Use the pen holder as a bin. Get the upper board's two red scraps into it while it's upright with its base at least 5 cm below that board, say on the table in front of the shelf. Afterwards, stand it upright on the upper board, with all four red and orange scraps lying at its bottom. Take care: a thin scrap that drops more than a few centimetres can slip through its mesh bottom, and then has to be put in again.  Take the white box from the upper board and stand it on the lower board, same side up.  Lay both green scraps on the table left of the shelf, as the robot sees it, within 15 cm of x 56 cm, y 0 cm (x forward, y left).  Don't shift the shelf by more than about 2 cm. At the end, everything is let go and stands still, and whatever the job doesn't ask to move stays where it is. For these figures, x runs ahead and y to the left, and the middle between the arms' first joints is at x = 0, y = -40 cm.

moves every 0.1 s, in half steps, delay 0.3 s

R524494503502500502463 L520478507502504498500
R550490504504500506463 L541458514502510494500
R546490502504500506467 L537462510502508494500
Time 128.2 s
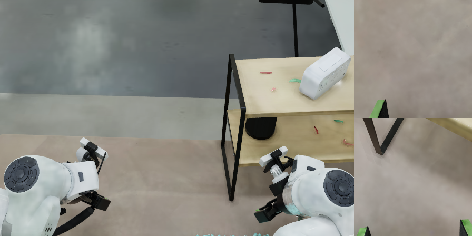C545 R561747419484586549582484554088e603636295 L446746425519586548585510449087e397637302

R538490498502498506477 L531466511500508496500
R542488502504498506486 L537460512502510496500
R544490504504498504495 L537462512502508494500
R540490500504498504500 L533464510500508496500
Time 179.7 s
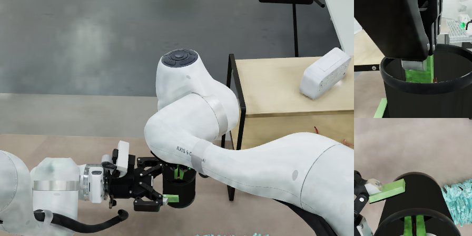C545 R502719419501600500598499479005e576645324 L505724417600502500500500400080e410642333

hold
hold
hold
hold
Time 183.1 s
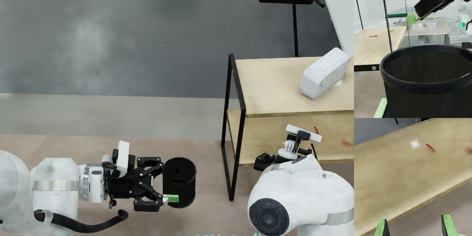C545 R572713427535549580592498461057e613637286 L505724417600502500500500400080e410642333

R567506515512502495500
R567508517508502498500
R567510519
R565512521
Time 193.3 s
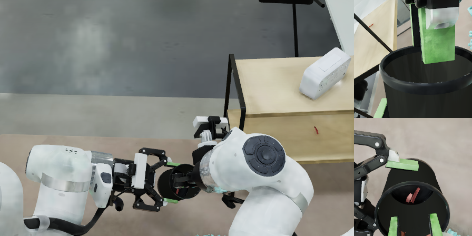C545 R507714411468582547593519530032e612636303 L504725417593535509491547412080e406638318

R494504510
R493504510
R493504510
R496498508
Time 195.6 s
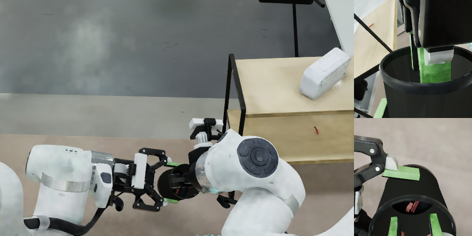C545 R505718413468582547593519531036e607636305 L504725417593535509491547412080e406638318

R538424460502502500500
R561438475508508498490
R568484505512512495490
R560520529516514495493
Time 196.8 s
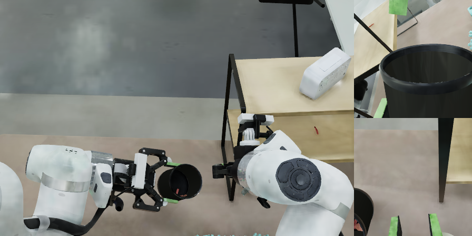C545 R533710418482573566598510516032e617637290 L504725417593535509491547412080e406638318

R559510527516514497500
R558510529516512495500
R556510529516512495500
R558510529516514497500
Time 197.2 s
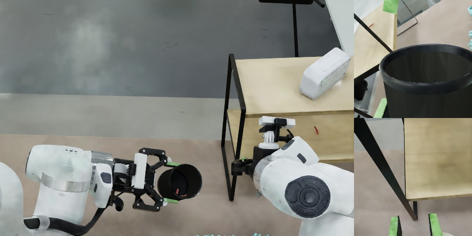C545 R546712424492565575600506506032e614637287 L504725417593535509491547412080e406638318

R558508529516514497500
R558508529516512497500
R560510529516514495500
R558510529516514495500
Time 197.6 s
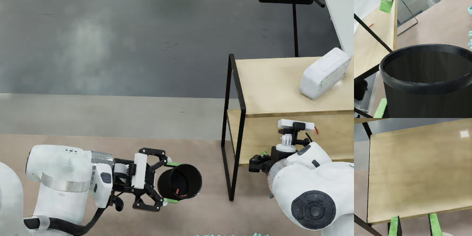C545 R561714431503556583600502495032e609636287 L504725417593535509491547412080e406638318

R555510527516514497500
R558508529516512497500
R561510529516512495500
R558510531516512495500
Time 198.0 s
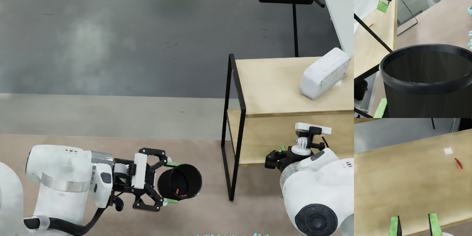C545 R572716436512547587599500486032e607636290 L504725417593535509491547412080e406638318

R554512533516512497500
R529506521508506500500
R519508523508502498500
R519506529510502498500
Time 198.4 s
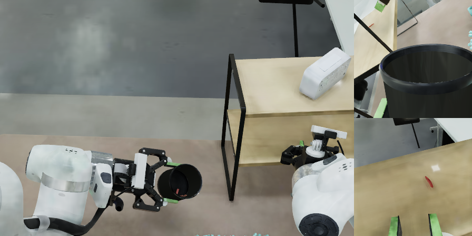C545 R586718443524535591597500475032e606636295 L504725417593535509491547412080e406638318

R526516535512504497500
R509510522506502500500
R503502516506500500500
R505504516504500498500
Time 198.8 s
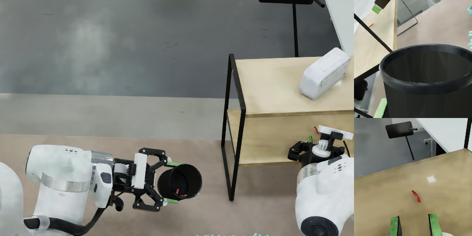C545 R591719447526530592596500473032e605636299 L504725417593535509491547412080e406638318

R507508520506500498500
R501508518
R503504514504498500500
R505504514504498500500
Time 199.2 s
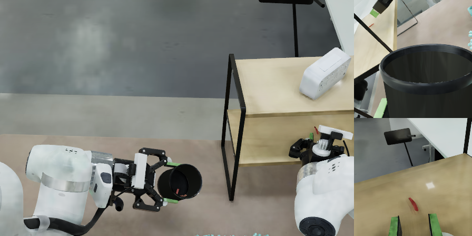C545 R592721451527526592596499472032e604636304 L504725417593535509491547412080e406638318

R505506516
R501506514504500500500
R500502508
hold
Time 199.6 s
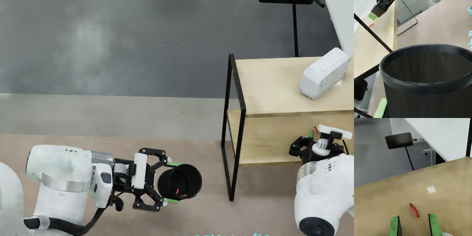C545 R593722454527524593596500472032e603636307 L504725417593535509491547412080e406638318

hold
hold
R505506518
R510512532
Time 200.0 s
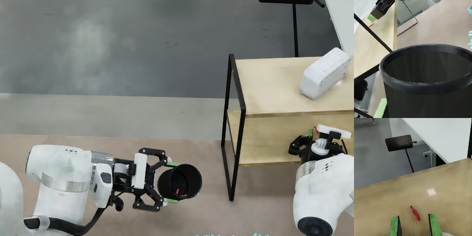C545 R593722456527523594596500472032e602637310 L504725417593535509491547412080e406638318

R510514536
R505512528
R505506520
R507508518
R503508518
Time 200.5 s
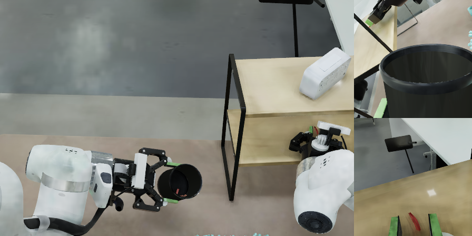C545 R595724461527522594596500472032e600638315 L504725417593535509491547412080e406638318

R503508514
R503508514
R505508514
R501504512
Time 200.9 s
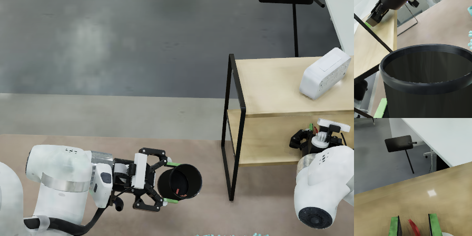C545 R596725464527522594596500472032e600639318 L504725417593535509491547412080e406638318

R500504506
hold
R500504500500500500469
R500504500500500500469
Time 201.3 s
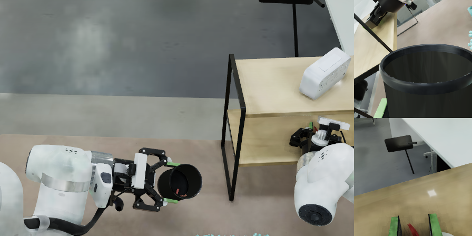C545 R596726466527522594596500472032e599639320 L504725417593535509491547412080e406638318

R500504500500500500473
R500504500498500500482
R500504500498500500492
R498504500498500500495
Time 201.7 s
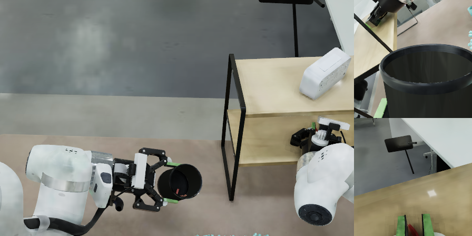C545 R597726466527522594596500472014e599639320 L504725417593535509491547412080e406638318

R500504500
R498504500
R498504500
R498504500
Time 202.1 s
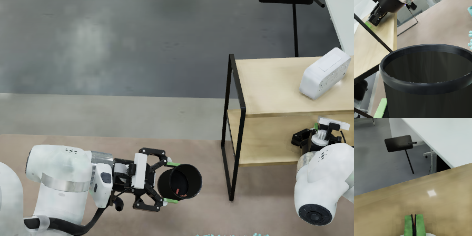C545 R597726466527522594596500472005e599639320 L504725417593535509491547412080e406638318

hold
R498504500
hold
R493492474
R485480449
R482472429
R487468433500500500496
R485474439494500502496
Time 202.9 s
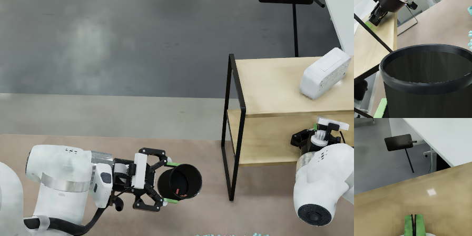C545 R595726464527523593596500472005e600639318 L504725417593535509491547412080e406638318

R483474439488500503496
R471460443486496503496
R461456448486494503496
R448448459484490503496
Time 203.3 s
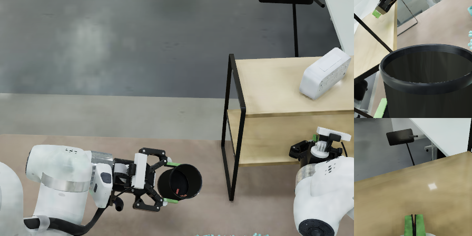C545 R591722450526527593596500473005e604636304 L504725417593535509491547412080e406638318

R440446463482486503496
R442452469484486505496
R450464470486488503496
R450478470486490503496
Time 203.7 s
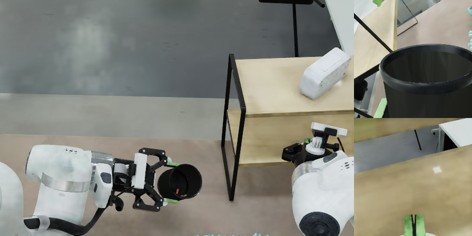C545 R580713440519539590598500480005e608636291 L504725417593535509491547412080e406638318

R446476471486488503496
R446482469486488503496
R446488469484488503496
R444494467484486503496
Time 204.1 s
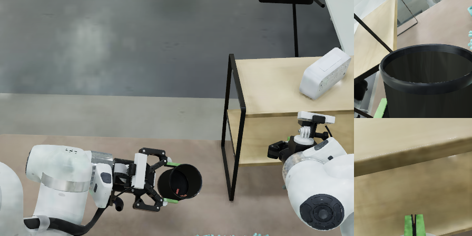C545 R566705434507550587600501491005e610637284 L504725417593535509491547412080e406638318

R446496467484486503496
R446500467484488503497
R446500467484488503497
R444498469484486503497
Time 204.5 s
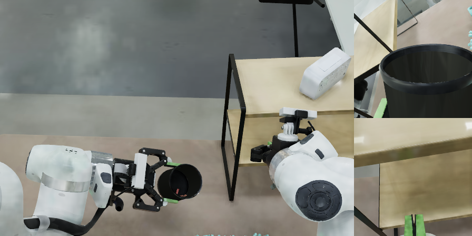C545 R555704428498558582600503500005e613638282 L504725417593535509491547412080e406638318

R446498471484486505497
R446498469484488505497
R444498469484486503497
R444500469484486503497
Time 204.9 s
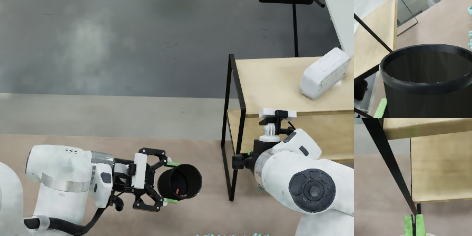C545 R542704421488566574599507510005e617638284 L504725417593535509491547412080e406638318

R444500471484486503497
R442500471484486503497
R442498471482486503497
R443502473482486503497
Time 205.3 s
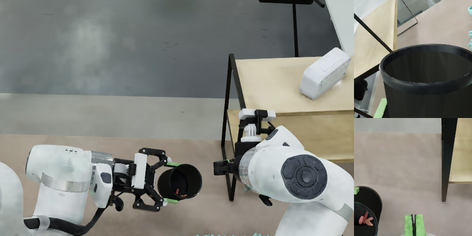C545 R528704414477574563597512521005e620638289 L504725417593535509491547412080e406638318

R443504473484486503497
R447522491488490503497
R456536506492494502497
R469546524
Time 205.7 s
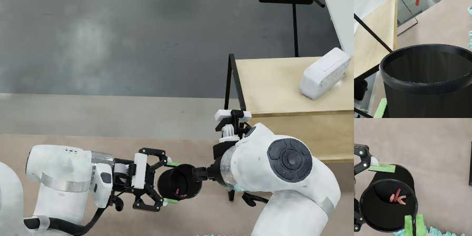C545 R516704408470580553595517528005e618637294 L504725417593535509491547412080e406638318

R479540523
R491530520
R496514510
R496512508
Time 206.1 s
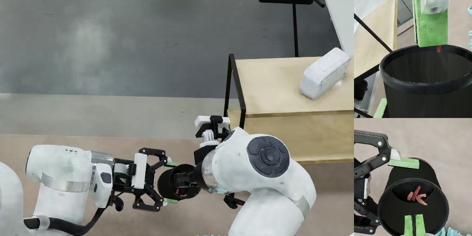C545 R508712410467582547593520531005e611636300 L504725417593535509491547412080e406638318

R496512508
R494516510
R494512510
R496508508
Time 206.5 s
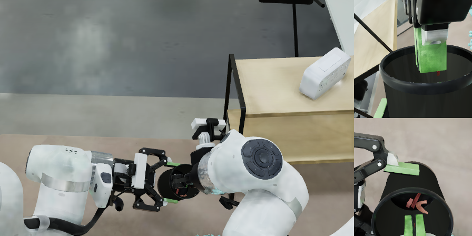C545 R506717412467582547593520531005e607636303 L504725417593535509491547412080e406638318

R498510508
R496512506
R496510506
R498504504
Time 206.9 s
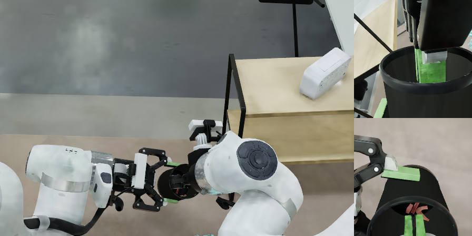C545 R505719414467582548593520531005e604636304 L504725417593535509491547412080e406638318

hold
R502496500
hold
hold
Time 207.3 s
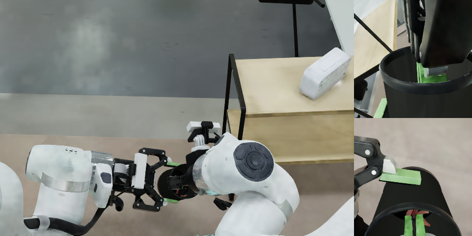C545 R504721415467582548593520531005e602636305 L504725417593535509491547412080e406638318

hold
hold
hold
hold
hold
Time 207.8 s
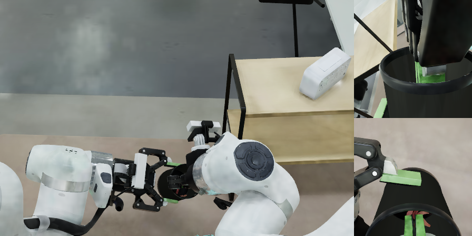C545 R504721415467582548593520531005e603636305 L504725417593535509491547412080e406638318

hold
R502500500500500500514
R502500500500500500510
R502498498500500500508
hold
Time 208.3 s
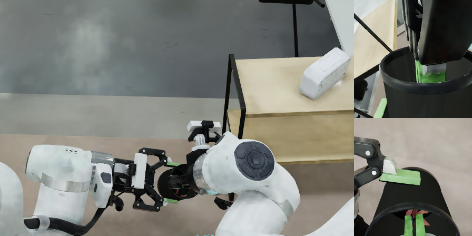C545 R504721415467582548593520531006e603636305 L504725417593535509491547412080e406638318

R511472483
R522446469
R532428458
R532434460
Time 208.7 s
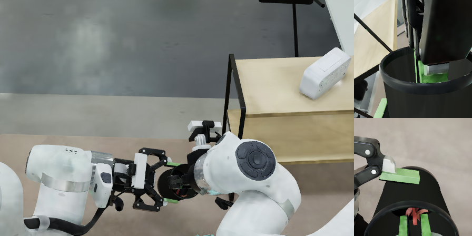C545 R505720414467582547593520531014e605636304 L504725417593535509491547412080e406638318

R515468479
R504492496
R498508506
R498502506
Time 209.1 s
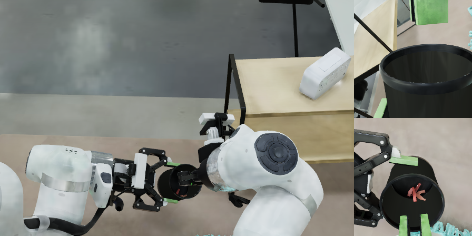C545 R510707407467582547593520531014e615637297 L504725417593535509491547412080e406638318

hold
hold
hold
hold
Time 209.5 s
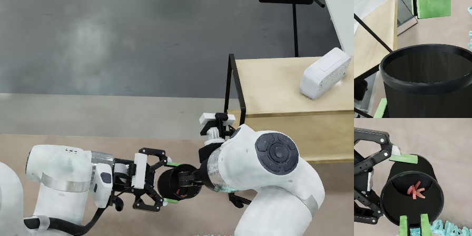C545 R510707406467582547593520531014e615637296 L504725417593535509491547412080e406638318

hold
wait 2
R510490507504506496540
R523478515508514494540
R529470517512518493540
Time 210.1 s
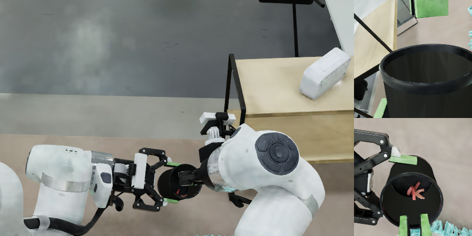C545 R510707407467582547593520531014e615637296 L504725417593535509491547412080e406638318

R529472515512518493540
R531474515510518494537
R529474517510518494528
R529470515512518493519
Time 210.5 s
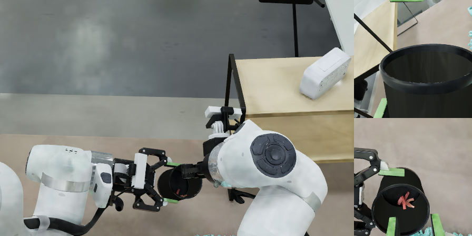C545 R515702410476579556597514521045e614637293 L504725417593535509491547412080e406638318

R529474515512518493510
R525476513510516494500 L507476518490498496490
R523480511508512496500 L514454537480496491490
R518482509506512496500 L516444549478498491490
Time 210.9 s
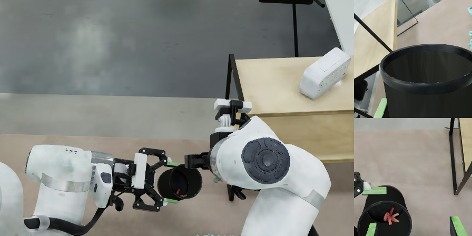C545 R521696414487575565599509509073e613637290 L504725417593535509491547412080e406638319

R521482511506512496500 L512454545478500493490
R519480511508512496500 L514450543478498493490
R519482511508512496500 L514446543478498491490
R521484511508512496500 L514450543478498493490
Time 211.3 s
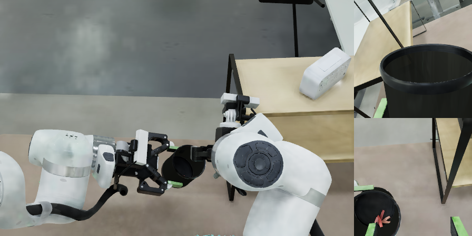C545 R525692416496572569600505501073e612637288 L507715425595530507496533406080e407639323

R519480511506512496500 L512452543478498493490
R519480511506512496500 L514448543478498493490
R519482511506512496500 L514448543478498491490
R519482511508512496500 L514450545478498491490
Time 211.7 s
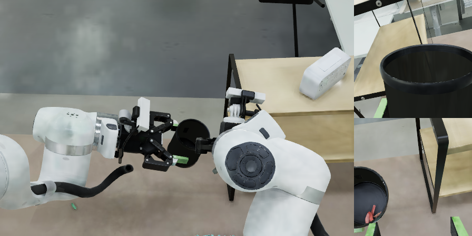C545 R529688419504568573600503492073e611637287 L510703434597525505501516401080e409641328

R519482511508512496500 L514450545478498491490
R519480511508512496500 L514448545478498493490
R519480511508512496500 L514446545478498493490
R518482509506512496500 L514448545478498491490
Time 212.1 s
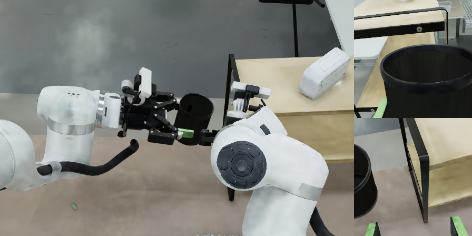C545 R533685421511564576599501485073e609636287 L513693442598519504503501400080e411643333

R518482509506512496500 L514450545478498491490
R519482511508512496500 L514448545478496491490
R519482511508512496500 L514446545480496493490
R519484511506512496500 L516446543480498491490
